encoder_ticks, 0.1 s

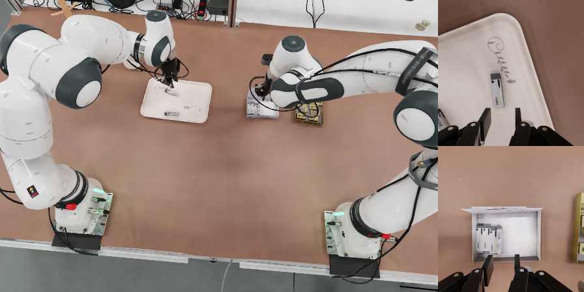R joints 29 13 8 -128 -8 147 43, 457 -174 124, 12 1 -99, 5 -100 0, 32. L joints -52 27 24 -116 -19 140 -83, 530 245 78, 1 -4 -100, 93 -36 2, 34. Camera -210 -8 1085, 41 2 -91, 9 -100 2
2381,2192,2144,590,1952,3726,2543,32,1461,2359,2325,724,1828,3643,1105,34

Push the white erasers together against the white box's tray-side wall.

2381,2193,2144,591,1952,3726,2543,33,1441,2341,2357,702,1859,3628,1047,34
